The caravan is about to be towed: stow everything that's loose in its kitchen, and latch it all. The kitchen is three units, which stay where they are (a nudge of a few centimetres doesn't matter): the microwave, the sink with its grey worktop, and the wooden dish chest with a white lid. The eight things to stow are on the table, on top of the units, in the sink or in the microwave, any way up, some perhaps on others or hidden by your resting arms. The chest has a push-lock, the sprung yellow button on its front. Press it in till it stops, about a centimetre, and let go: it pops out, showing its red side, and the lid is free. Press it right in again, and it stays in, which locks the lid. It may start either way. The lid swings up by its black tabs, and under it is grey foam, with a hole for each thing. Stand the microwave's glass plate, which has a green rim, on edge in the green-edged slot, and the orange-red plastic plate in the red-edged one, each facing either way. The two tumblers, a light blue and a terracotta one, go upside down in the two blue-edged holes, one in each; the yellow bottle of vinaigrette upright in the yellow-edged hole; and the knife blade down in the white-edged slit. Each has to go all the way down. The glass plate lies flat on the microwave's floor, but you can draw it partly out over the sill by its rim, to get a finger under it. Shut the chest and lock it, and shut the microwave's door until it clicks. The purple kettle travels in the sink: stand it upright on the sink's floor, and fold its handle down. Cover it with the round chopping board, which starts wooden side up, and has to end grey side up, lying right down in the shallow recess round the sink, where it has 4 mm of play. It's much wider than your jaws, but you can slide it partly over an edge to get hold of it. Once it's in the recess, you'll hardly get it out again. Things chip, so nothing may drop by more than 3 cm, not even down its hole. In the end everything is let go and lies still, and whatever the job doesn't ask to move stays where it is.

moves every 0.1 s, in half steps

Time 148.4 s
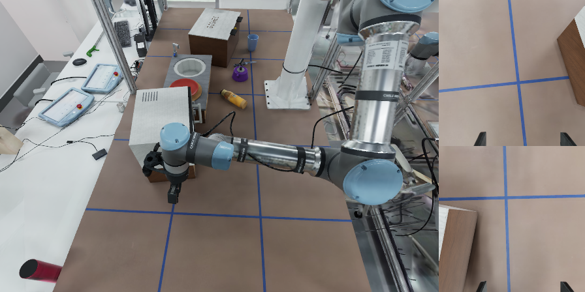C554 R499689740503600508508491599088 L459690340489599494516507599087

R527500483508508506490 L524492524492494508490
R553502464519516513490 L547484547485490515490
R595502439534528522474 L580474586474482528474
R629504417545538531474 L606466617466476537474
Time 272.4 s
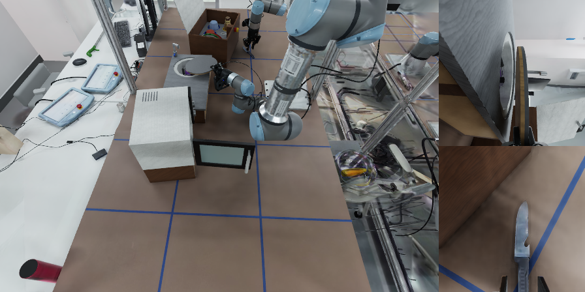C554 R556740648494599514590500544040 L486708549438514577489401509010

R522472460587498545500 L504530502500500500514
R522478455593498547500 L503520499500500500510
R524480451596496551505 L503512499500500500528
R525480448597496552505 L503508499500500500528
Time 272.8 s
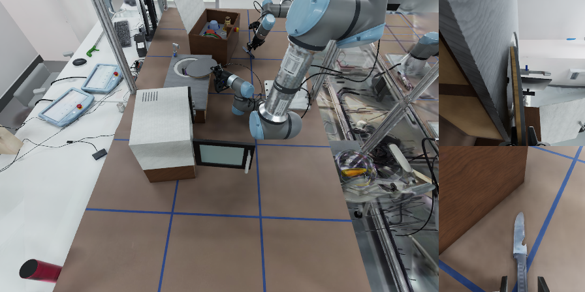C554 R558738644477585548590499544040 L486710549438514577489401509018

R526480446597496552506 L504506502500500500540
R527478444598496550506 L504504502500500500536
R523478449584496543500 L504504502500500500540
R518478453570496535500 L502502501500500500536
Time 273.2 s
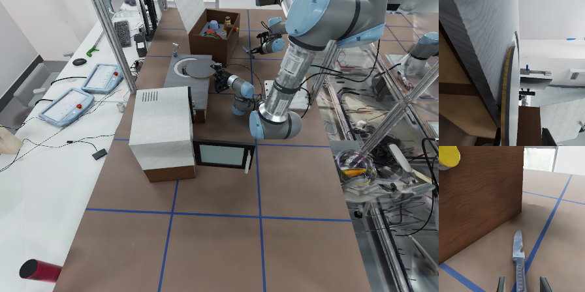C554 R561737639463554576590500544046 L486711549438514577489401509053

R513482466548496525500 L502502501500500500524
R508488477530498516500 L500500500500500500518
R506494487516498509500 L500500500500500500506
R503498493507498503500
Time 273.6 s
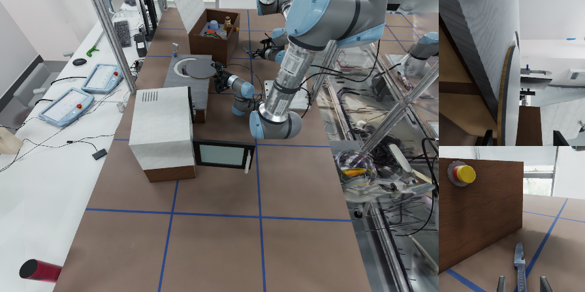C554 R562735636459538582589500545046 L486711549438514577489401509074

R502500496
R502500496
hold
hold
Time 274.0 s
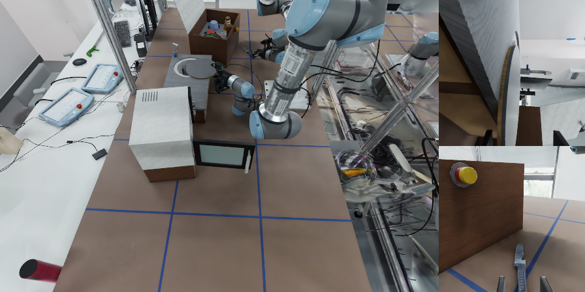C554 R562735635458537583589500545046 L486711549438514577489401509074

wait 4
R497518512 L521496477
R495538522500502500500 L543492453497500501500
R491552531 L575502478476508505491
R486560536 L600512511455516508491
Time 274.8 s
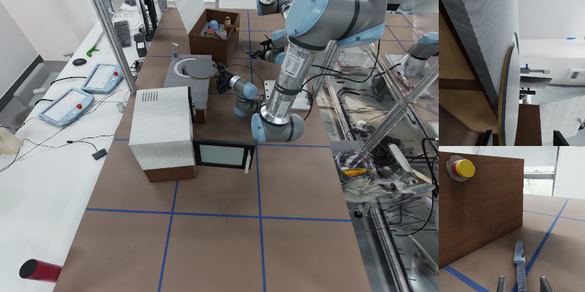C554 R562738637458538582589500545046 L490710546439516577489401511074

R486560536 L617526567429524512480
R485558535 L629536609410532515480
R489544526 L620538621400538515476
R490530517 L608536618393544510478
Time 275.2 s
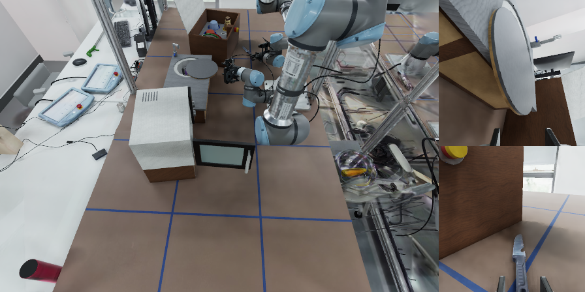C554 R561745640458538583589500545046 L504714557446538575498411545056

R493516512 L579522589393548501483
R495508507 L553510558392550492486
R498504505 L520496515394550482494
R498502504 L492482479398548474500
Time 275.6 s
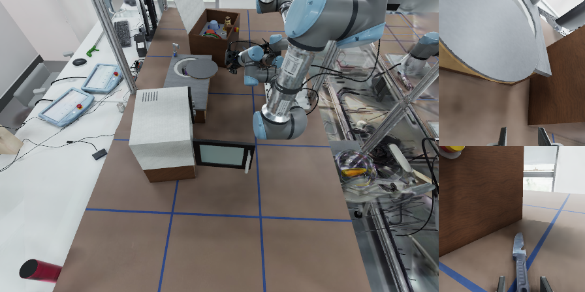C554 R560747641458538583589500545046 L512716566461570559510439579041

L467470446401546467500
L451462424403544462500
L442456413407540457500
L438452407412538457500
